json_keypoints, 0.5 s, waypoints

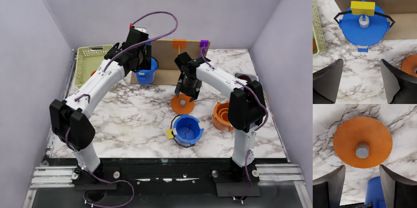R 360 -107 88, 21 -4 -98, -35 -93 -3, 59. L 437 115 253, 77 -5 -64, -7 -100 0, 65. Camera -109 44 852, 49 -1 -87, -1 -100 0
{"right": {"points": [335.0, -101.8, 205.7, 374.0, -70.2, 89.8, 345.9, -144.1, 87.2]}, "left": {"points": [345.1, 121.1, 329.6, 434.0, 71.9, 252.8, 440.2, 157.1, 253.0]}}

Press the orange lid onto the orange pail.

{"right": {"points": [334.3, -101.5, 196.8, 368.8, -74.7, 78.4, 340.1, -147.7, 79.4]}, "left": {"points": [346.0, 120.6, 327.0, 434.0, 71.8, 248.8, 440.4, 157.2, 249.5]}}
